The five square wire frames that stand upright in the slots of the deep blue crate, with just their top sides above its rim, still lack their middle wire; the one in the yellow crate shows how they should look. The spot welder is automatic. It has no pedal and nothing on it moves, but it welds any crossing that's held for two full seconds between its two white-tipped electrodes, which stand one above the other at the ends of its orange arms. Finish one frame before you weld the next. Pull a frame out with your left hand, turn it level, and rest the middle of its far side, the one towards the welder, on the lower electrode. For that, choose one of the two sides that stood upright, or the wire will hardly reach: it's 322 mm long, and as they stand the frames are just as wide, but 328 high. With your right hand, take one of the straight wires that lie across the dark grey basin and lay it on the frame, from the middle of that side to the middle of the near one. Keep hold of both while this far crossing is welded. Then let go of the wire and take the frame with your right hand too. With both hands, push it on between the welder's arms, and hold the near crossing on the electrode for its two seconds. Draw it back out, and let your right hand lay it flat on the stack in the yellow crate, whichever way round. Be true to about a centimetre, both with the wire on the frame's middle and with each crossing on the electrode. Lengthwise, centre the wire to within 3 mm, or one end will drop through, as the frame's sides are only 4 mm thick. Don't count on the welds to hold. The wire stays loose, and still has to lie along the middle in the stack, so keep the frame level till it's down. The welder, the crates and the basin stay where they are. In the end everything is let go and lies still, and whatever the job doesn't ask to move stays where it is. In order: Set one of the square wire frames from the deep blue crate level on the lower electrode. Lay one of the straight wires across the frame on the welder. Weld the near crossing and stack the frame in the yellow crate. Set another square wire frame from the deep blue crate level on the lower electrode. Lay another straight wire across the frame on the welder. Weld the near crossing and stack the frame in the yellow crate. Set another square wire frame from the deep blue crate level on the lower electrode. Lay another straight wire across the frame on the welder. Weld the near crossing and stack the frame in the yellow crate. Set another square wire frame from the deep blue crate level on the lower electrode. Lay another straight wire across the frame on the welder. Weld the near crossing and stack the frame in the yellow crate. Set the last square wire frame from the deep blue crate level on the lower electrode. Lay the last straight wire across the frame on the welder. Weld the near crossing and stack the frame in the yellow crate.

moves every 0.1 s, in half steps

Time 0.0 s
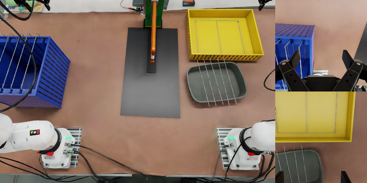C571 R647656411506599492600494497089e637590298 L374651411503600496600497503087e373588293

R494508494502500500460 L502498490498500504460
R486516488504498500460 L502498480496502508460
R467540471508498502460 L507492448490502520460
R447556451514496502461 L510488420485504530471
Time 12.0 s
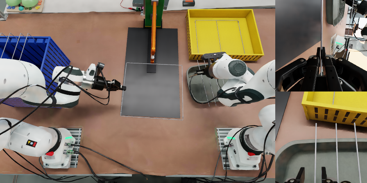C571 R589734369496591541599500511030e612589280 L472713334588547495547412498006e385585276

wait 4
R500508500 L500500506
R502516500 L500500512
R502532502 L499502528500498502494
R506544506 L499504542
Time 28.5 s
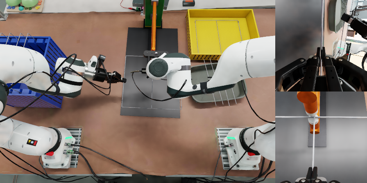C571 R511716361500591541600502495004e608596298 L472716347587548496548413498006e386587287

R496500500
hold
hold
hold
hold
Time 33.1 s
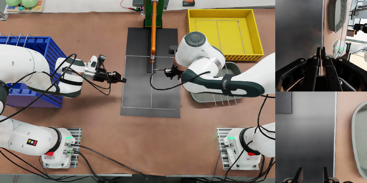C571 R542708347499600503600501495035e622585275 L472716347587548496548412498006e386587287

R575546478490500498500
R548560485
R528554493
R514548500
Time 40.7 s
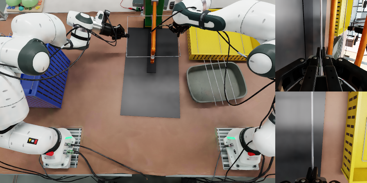C571 R553717425509600496600491500004e611620330 L474717425587549502549413501006e390616329

R414500492502502514496 L550504491498512490494
R414500490502502514496 L550504491498512490494
R414500490502502514496 L550504491498512490494
R414500490502502514496 L550504491498512490494
R414500490502502514496 L550504491498512490494
R414500490502502514496 L550504491498512490494
R414500490502502514496 L550504491498512490494
R414500490502502514496 L550504491498512490494
R414500490502502514496 L550504491498512490494
R414500490502502514496 L550504491498512490494
R414500490502502514496 L550504491498512490494
R414500490502502514496 L550504491498512490494
R414498490502502514496 L550504491498512490494
R414498490502502514496 L550504489498512490494
R414498490502502514496 L550504489498512490494
R414498490502502514496 L550504489498512490494
R414498490502502514496 L550504489498512490494
R414498490502502514496 L550504489498512490494
R414498490502502514496 L550504489498512490494
R414498490502502514496 L550504489498512490494
R414498490502502514496 L550504489498512490494
R414500490502502514496 L548504489498512490494
R414500490502502514496 L548504489498512490494
R414500490502502514496 L548504489498512490494
R414500490502502514496 L548504489498512490494
R418496490502502514496 L554504489498512490494
R422494488504502514496 L560502487498512490494
R436488485504504512496 L574496486498512490494
R448482483504504512496 L588492482500512490494
R463476471506504512496 L601486472500512490494
R471472457506502512496 L609484460500512490494
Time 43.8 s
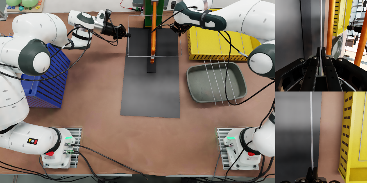C571 R556717426510599496599490499004e612619329 L477716425587549502549413500006e391616329

R465472433506502512496 L599486440498510490494
R458474415506502514496 L588486424498510490494
R446478389504502514496 L570486398498508490494
R437480369504502514496 L555484375500508492493
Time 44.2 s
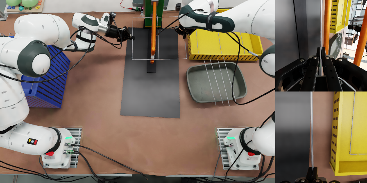C571 R562715418512599497599488499004e615610323 L483716418588548500548412500006e392614326

R433482345504504516496 L543480353500508494494
R434482329502504516496 L536476339502508494494
R438484317502506516496 L532474331502508494494
R442482315502506516496 L530472329502506494493
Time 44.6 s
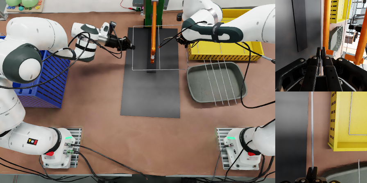C571 R563714403513599497599487499004e617601313 L484716403587548500548413500006e391606319

R446484315502506516496 L526472331502506496493
R450484317502506516496 L524474334502506496493
R454484319502508514496 L520474338504506496493
R458484323504508512496 L515474342504506496493
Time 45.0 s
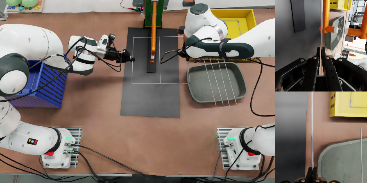C571 R563714377512599496599487499004e621591296 L484715378587549499549413501006e390596306

R462484331504508512496 L513474350504506496493
R466486337504508510496 L511474358506506496493
R469486355504506510496 L509474372506504496493
R473486369504506510496 L508476386506504496493
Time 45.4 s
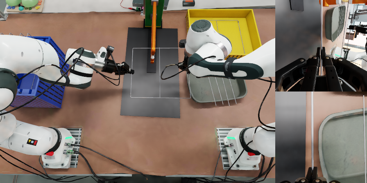C571 R562713359512599495599487498004e623587283 L483714360587549498549413500006e389590296

R475486379504506510496 L506476396506504496493
R478488386504506508496 L504476404506504498493
R480488390504506508496 L502478408506502496493
R484488392504506506496 L502478408506502496493
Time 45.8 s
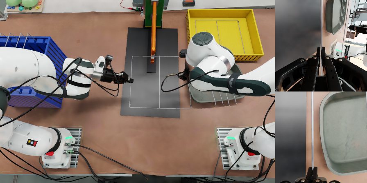C571 R561713342512599495599488497005e625585271 L482714344587550497550413500006e388587284

R490490404504506506496 L502478418506502496493
R494490414504506506496 L502476428506502496493
R499490432504506506496 L503476448506502496493
R503490448504506506496 L505478464506502496493
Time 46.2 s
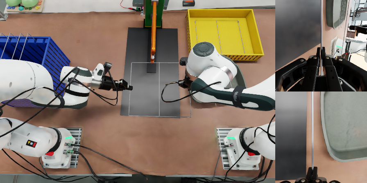C571 R560712332512599496599488497005e628584264 L482713334586550498550413500006e387585276

R505492464504506506496 L504480480506502496493
R505496474502506506496 L506484490504502496493
R504498480502506504496 L504486494
R504500480502504504496 L504488496
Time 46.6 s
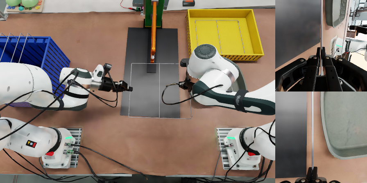C571 R560711331511599497599489497004e629584261 L482712333587550498550413499006e387585274

R504500482500504504496 L504488496
R504500482500504504496 L504488496
R504498482 L504488496
R504498486 L504486498
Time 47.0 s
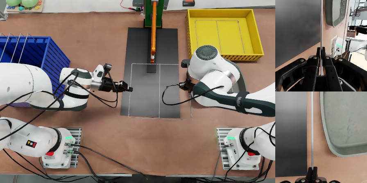C571 R560711329510599496599490495004e630584260 L482712332587550497550413499006e387585274

R502498492 L504488500
L502490500
L500496502
hold
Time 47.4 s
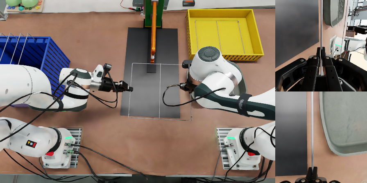C571 R561711328509600497599491495004e631585258 L482711332587549498549413498006e387584273

R500504500
R500504500
R500504500
R500504500
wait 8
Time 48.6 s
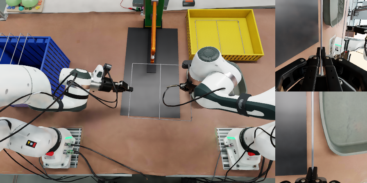C571 R561711328509600497599491495004e630584258 L482710332587549498549413498006e386584273

hold
hold
hold
R498498504 L500502502500498500538
R500498504 L500502502500498500538
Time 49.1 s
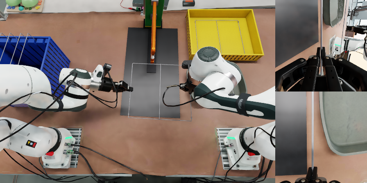C571 R561711328509599496599490495004e630584258 L482710332587548498548413498011e386584273

L500502502500498500538
R498496504 L502502498500500502529
R504494510 L496498492500502502517
R512492512 L490492492500502502505
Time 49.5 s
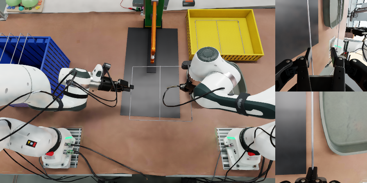C571 R561712327510599495599490496004e630584259 L482710333588548499548412498044e386584272

R534490523504496502496 L466476491
R553490529504494504496 L442460493
R585488542504490504496 L412426492498504514500
R611486548504486504496 L390400492493506528500
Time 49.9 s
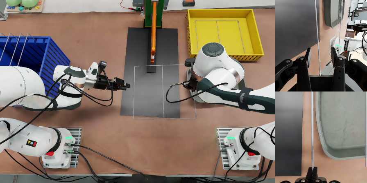C571 R567712332508599494600492501004e631584259 L475707335586551497551414498044e383584266

R635482557506484506496 L374366493489506546500
R651478559508480506496 L364344495489504560500
R661478562510480506496 L358336495488502570500
R663478560510478506496 L352338501488502576500
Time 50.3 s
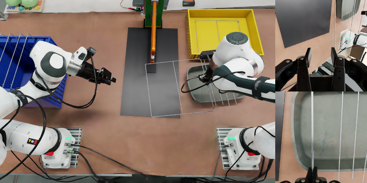C571 R588711341506600493599495511004e636585256 L456687334569571487572431500044e376587242

R659482565510482504496 L348344513490500580500
R652486573510484504496 L349352527490500580500
R646492589510490502496 L345370541492498578500
R640498603508494502496 L343382549494500576500
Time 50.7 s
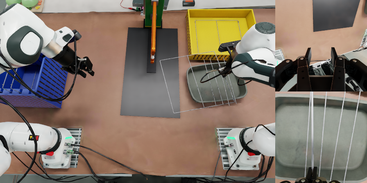C571 R608709351503600495598497518004e639585254 L436668334541590483591459500044e378592230

R631504617506498500496 L335400558496500572500
R625510631 L329412566498500570500
R619518645502502498496 L324432576503500564500
R617522651500504496496 L320446582507500562500
